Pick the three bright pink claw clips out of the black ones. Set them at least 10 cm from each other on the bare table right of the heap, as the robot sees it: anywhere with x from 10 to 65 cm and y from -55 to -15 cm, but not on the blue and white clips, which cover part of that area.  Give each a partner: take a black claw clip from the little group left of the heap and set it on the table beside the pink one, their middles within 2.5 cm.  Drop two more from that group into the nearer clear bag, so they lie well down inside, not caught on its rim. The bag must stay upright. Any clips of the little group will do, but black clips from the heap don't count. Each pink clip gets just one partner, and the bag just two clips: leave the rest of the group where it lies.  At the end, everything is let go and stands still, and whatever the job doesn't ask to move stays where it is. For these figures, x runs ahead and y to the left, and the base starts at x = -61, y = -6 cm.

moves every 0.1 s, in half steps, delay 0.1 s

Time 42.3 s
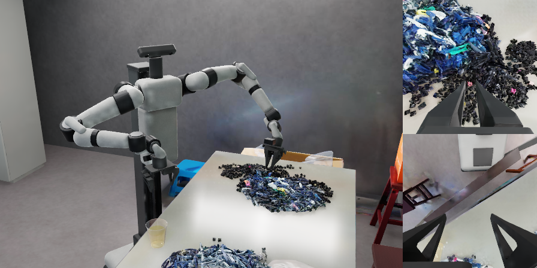C520 R461682598502600505582495557089e376624609 L576691664470579447413500550018e542595739

L495524496500500500493
L498512499
hold
hold
hold
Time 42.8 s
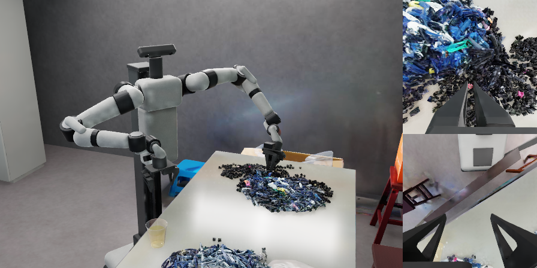C520 R461682598502600505582495557089e376624609 L576695663470579446413500550011e543598739

L502502501
L502504501
L502508501
L498510499
L497508500
L496506502
L496506502
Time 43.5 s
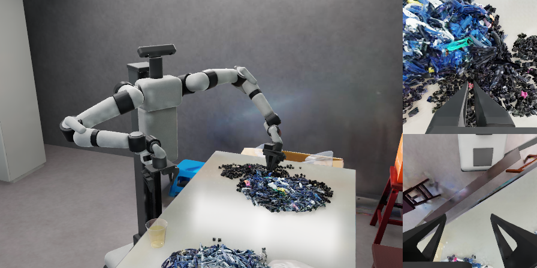C520 R461682598502600505582495557089e376624609 L576696663470579446413501550011e543599738

L496506502
L496506502
L496506502
L498506503
L496506502
L496504502
L496504502
L496506502
L495506504
L496506502502500501508
L498506503502500501508
L496504502500502503505
L493504502
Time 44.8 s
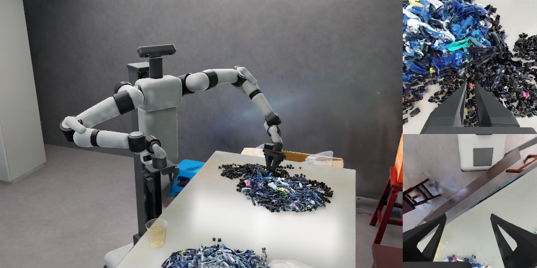C520 R461682598502600505582495557089e376624609 L577696663470579446413502550017e543599738

L498504503
L496502502
L497502500500500500495
L497502500500500500495
L496502502502500501493
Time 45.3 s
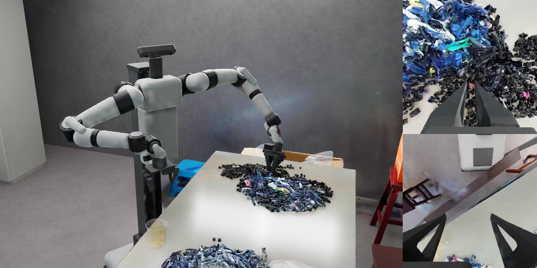C520 R461682598502600505582495557089e376624609 L576696663470578446414502550014e543599738

L496502502
hold
hold
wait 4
L500502503502500501495
L499502502502500501495
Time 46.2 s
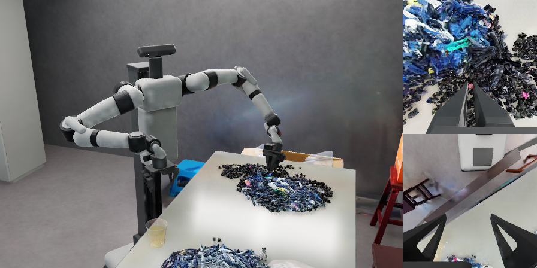C520 R461682598502600505582495557089e376624609 L576696663470578446414501550010e543599738

L499502502500500500495
L499500502500500500506
hold
L500494500
L503488500
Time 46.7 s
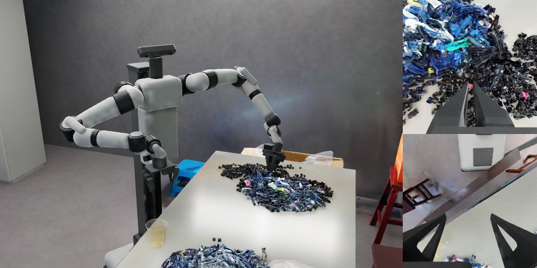C520 R461682598502600505582495557089e376624609 L576696663470578446414501550010e543599738

L503474500
L504464498
L505456496
L504456495
L500464490
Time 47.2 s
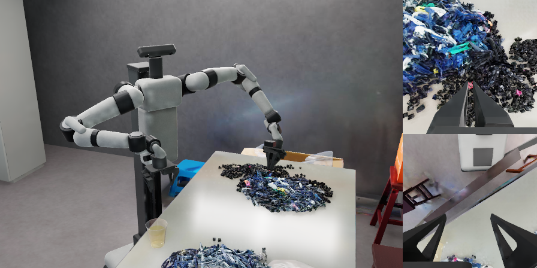C520 R461682598502600505582495557089e376624609 L577690663470579446413502550010e543596739

L494474485
L495482486
L496488492
L500492497
L500492497
